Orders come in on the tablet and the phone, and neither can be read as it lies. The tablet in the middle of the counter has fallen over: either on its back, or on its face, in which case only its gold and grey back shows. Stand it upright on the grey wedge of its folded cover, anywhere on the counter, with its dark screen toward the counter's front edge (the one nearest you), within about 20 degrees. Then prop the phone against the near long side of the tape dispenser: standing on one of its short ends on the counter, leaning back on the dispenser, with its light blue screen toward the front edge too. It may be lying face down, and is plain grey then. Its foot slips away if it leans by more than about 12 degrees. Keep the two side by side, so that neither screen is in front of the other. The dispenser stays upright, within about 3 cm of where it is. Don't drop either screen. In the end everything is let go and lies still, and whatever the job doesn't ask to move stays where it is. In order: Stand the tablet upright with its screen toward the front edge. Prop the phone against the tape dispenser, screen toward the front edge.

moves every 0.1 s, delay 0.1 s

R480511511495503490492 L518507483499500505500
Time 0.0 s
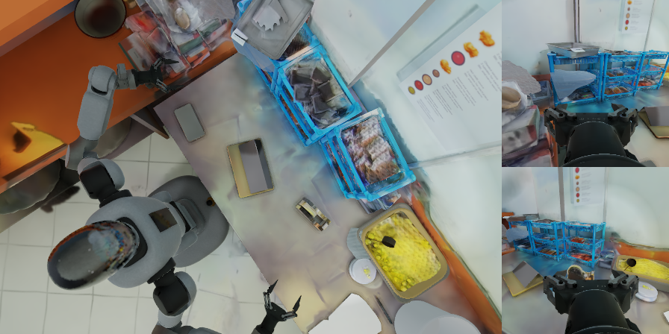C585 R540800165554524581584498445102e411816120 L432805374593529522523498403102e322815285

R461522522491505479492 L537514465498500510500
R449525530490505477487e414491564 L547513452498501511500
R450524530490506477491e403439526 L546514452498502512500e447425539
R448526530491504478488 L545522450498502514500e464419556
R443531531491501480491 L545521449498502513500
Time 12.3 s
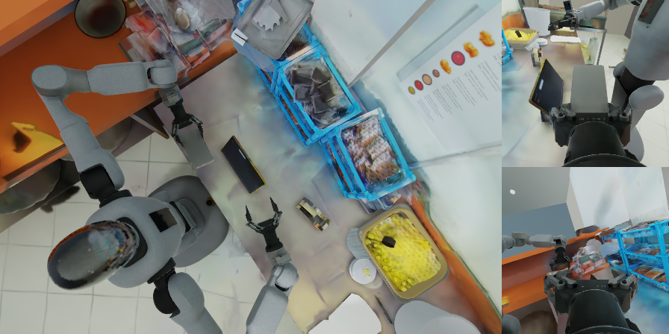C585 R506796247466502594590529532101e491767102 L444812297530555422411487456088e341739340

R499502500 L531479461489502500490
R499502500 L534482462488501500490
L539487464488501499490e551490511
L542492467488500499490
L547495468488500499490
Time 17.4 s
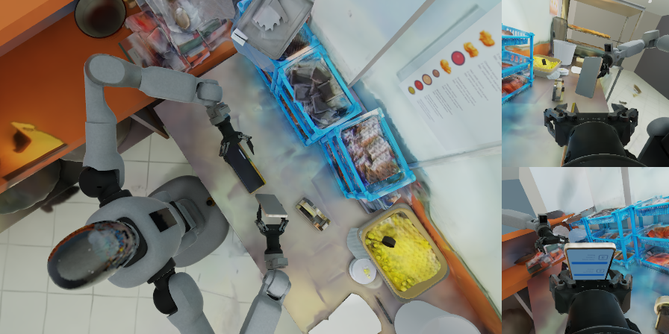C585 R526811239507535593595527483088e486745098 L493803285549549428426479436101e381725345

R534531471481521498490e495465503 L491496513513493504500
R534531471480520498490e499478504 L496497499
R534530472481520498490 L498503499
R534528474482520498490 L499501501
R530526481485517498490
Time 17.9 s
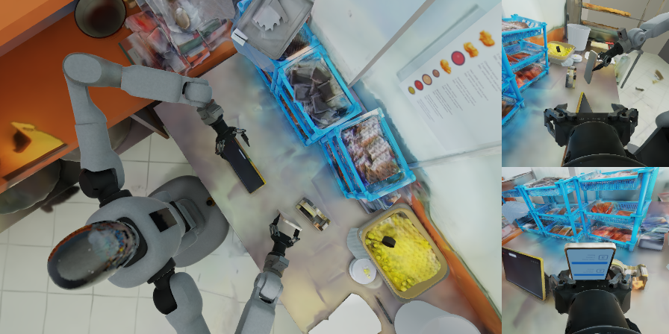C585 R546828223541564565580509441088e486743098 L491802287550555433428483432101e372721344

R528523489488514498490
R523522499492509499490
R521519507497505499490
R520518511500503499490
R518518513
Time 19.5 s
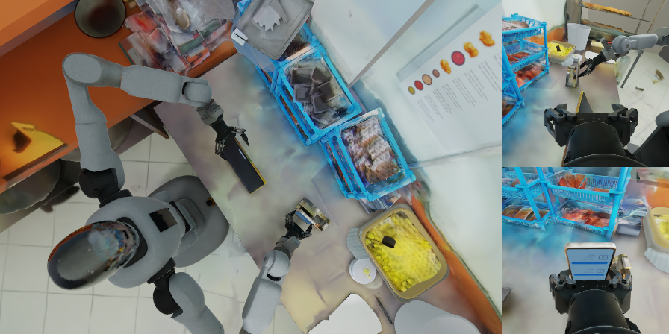C585 R561845228548569554574501433088e491777105 L491802287550555433429483432101e372721344

R502503500498500500490
R502501501498500501490
R502499502498500502490
R502500501498500502490
R503499501e505495503
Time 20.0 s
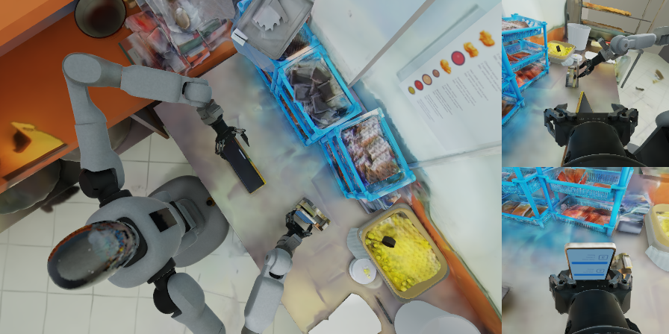C585 R561846228546572551574501433088e493777106 L491802287550555433429483432101e372721344

R502499500e504493501
R502500499
hold
hold
R501500499500500500515
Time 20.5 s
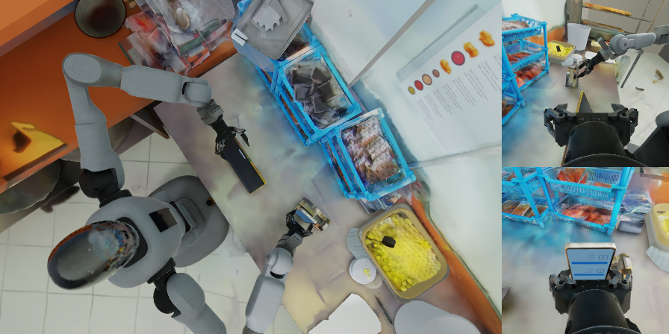C585 R561846229546573551574501433088e494776107 L491802287550555433429483432101e372721344

R501500499500500500515
R501500500500500500512
hold
R498501500
R498502500
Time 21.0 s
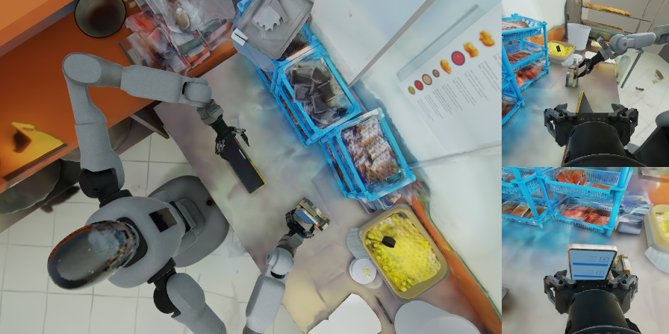C585 R562845229546572552574501433101e494774106 L491802287550555433429483432101e372721344

hold
R494493495
R489485489
R484479493
R478478499
R470477508
R466477513
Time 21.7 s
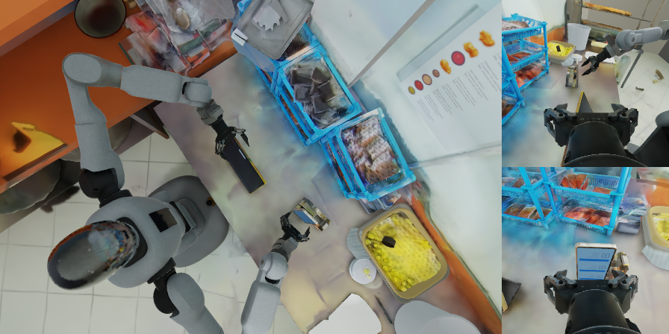C585 R553837226546573551573501432101e492768103 L491802287550555433429483432101e372721344

R477486511
R492493506
hold
hold
hold
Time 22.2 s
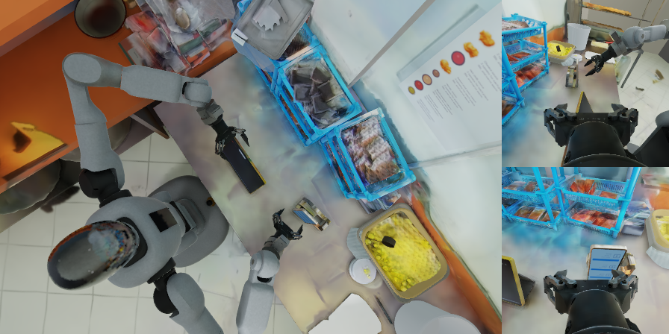C585 R547833229546573551574501433101e492767103 L491802287550555433429483432101e372721344

hold
hold
hold
hold
hold
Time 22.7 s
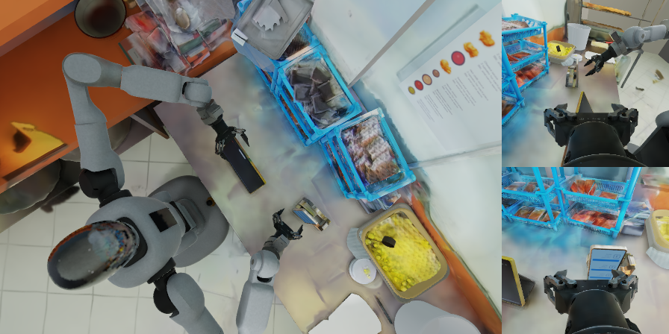C585 R547833229546572552574501433101e492767103 L491802287550555433429483432101e372721344

hold
hold
hold
hold
hold
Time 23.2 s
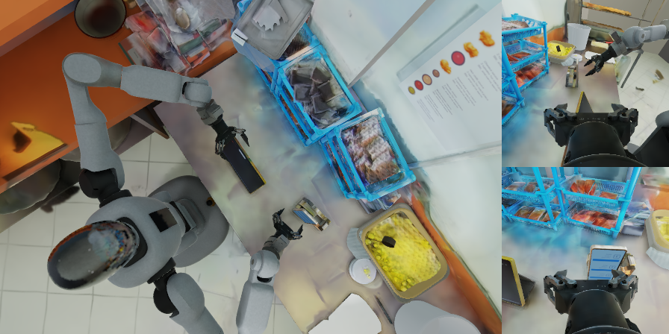C585 R547833229546572552574501433101e492767103 L491802287550555433429483432101e372721344

done
